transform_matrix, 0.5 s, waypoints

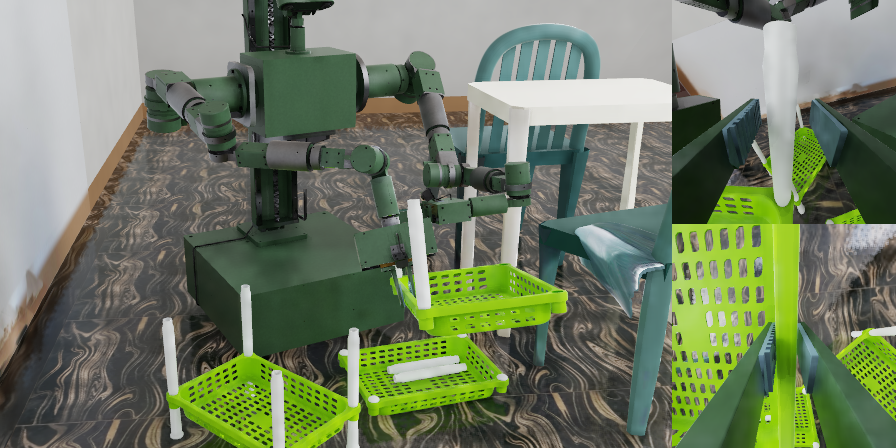R 747 -122 442, 46 -1 -89, -37 -91 -18, 17. L 556 -36 543, -35 -93 -8, -89 36 -27, 46. Camera 1907 -905 1111, -83 44 -34, 47 88 0
right matrix: 0.807 -0.365 0.464 0.747 -0.409 -0.913 -0.007 -0.122 0.426 -0.184 -0.886 0.442; gripper: 0.017
left matrix: -0.277 -0.894 -0.353 0.556 0.021 0.361 -0.932 -0.036 0.961 -0.266 -0.081 0.543; gripper: 0.046

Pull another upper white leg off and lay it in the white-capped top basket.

right matrix: 0.809 -0.361 0.464 0.747 -0.404 -0.915 -0.008 -0.122 0.427 -0.181 -0.886 0.442; gripper: 0.000
left matrix: -0.279 -0.895 -0.349 0.551 0.023 0.357 -0.934 -0.048 0.960 -0.268 -0.079 0.550; gripper: 0.000
